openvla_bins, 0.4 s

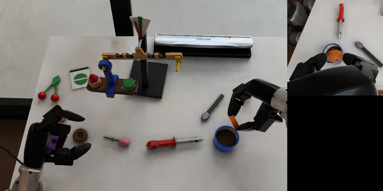R 201 55 706, -56 68 47, -21 -67 71, 32, tips -13 58 126, -14 99 124, -48 37 56. L -119 72 645, 98 -14 -12, -16 -97 -18, 45, tips 25 58 123, 28 112 129, 51 42 48. Camera 708, -4 -50 -87

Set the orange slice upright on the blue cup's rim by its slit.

123 129 132 91 125 175 66 128 128 128 128 128 128 128 128 128 128 127 128 128 128 127 138 128 128 128 128 128 128 128 128 128
